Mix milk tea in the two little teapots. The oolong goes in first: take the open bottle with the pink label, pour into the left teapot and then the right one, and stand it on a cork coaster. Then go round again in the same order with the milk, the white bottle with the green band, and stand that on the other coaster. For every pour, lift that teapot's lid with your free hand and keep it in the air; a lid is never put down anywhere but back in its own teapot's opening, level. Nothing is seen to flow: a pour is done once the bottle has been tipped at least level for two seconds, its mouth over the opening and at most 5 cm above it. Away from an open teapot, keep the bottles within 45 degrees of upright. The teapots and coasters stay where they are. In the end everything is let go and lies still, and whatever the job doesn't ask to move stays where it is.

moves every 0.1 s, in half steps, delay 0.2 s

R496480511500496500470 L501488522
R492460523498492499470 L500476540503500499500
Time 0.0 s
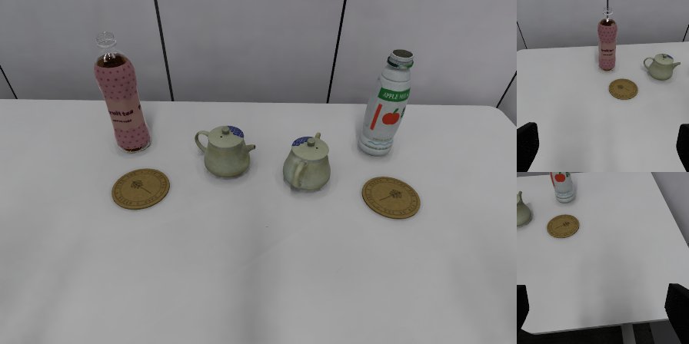C543 R582548272504555584600505492099 L429538275510541591599498490099

R487442540498488499485 L502464565
R482430553501486498500 L501456579507498498500
R482426560501486498500 L502452586507498498500
R486446544503490499500 L502460563507498498500
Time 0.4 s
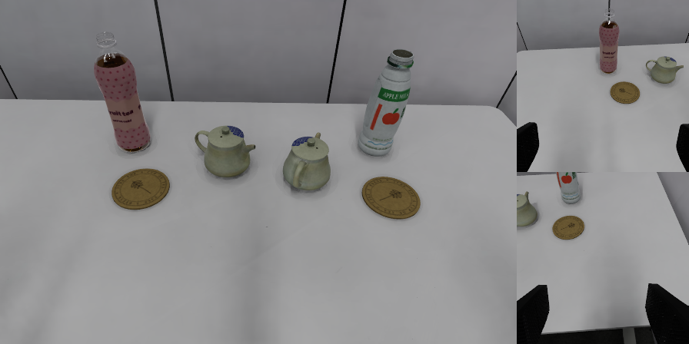C543 R581543275500557582600505496069 L429536281509542590600498491099

R484452548503490499500 L504464563507500498500
R481452557501490498500 L505468572507500498500
R477442568501488498500 L504466587509498499500
R482452553503490499500 L505470568509500499500
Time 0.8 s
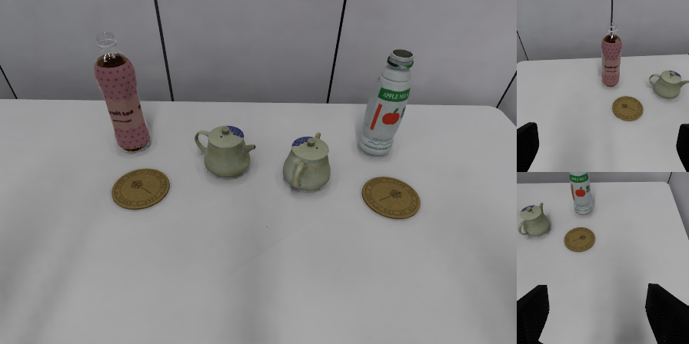C543 R578534283496558582600504502069 L429532292508541591600498492099

R477458556503490499500 L507474569509500499500
R473462562501488498500 L508480577507500498500
R468458575501488498500 L508482588507500498500
R476464559503490499500 L507482569507500498500
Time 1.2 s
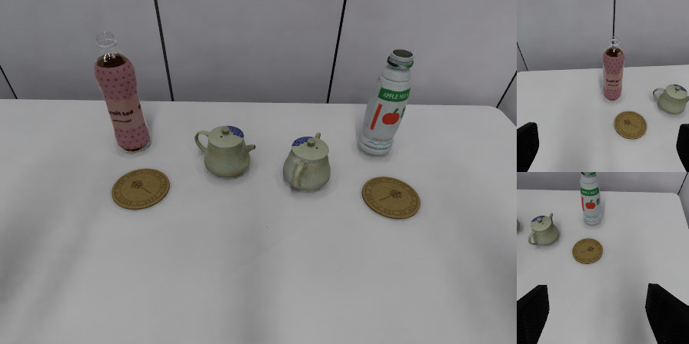C543 R575528290492559581600504507069 L429530302508540591600498492099

R475468561503492499500 L508488569509500499500
R471472568501490498500 L509494578509500499500
R463470578501488498500 L512498590509502499500
R471476562503492499500 L508492569509502499500
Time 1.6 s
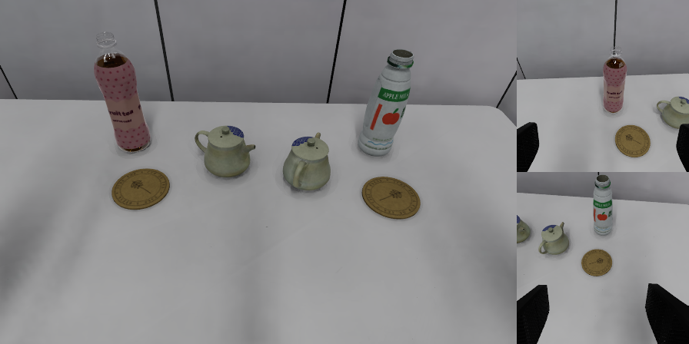C543 R571524300487560579599504513069 L430529314507539592600498493099

R469480561503490499500 L509498567509502499500
R462482567503490499500 L510506576507500498500
R457482576503488499500 L511510585509500499500
R465486560503492499500 L509506567509500499500
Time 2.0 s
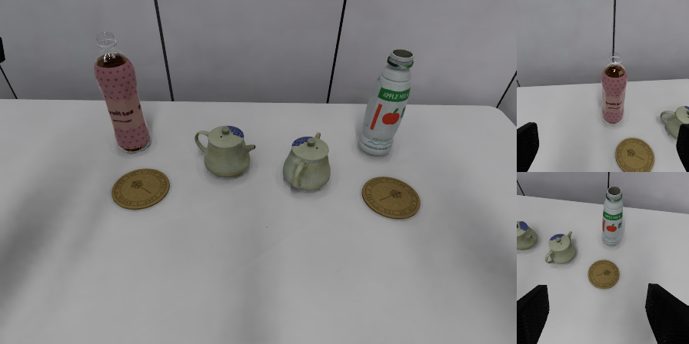C543 R565521312483561577598503518069 L431533327508538592600499492099

R463490559503492499500 L508514565507500498500
R457494565503490499500 L510516570509500499500
R453492576503490499500 L513526580509500499500
R463496561503492499500 L511516562509500499500
